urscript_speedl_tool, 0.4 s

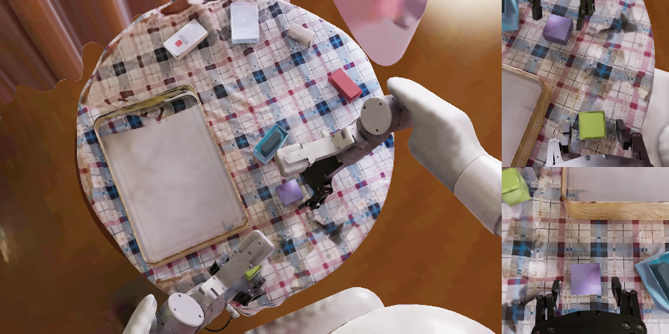R 85 1234 315, -53 81 -26, -43 0 90, 64. L -9 1226 159, 41 81 42, 72 0 -70, 57. Camera 1264, 0 96 27, 100 0 0

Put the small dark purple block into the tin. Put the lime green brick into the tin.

speedl(in_tool([0.002, 0.000, 0.026, 0.02, -0.01, -0.02]), a=5) # right
rq_move(172) # right
speedl(in_tool([-0.001, 0.000, 0.024, 0.01, 0.01, -0.02]), a=5) # left
rq_move(198) # left
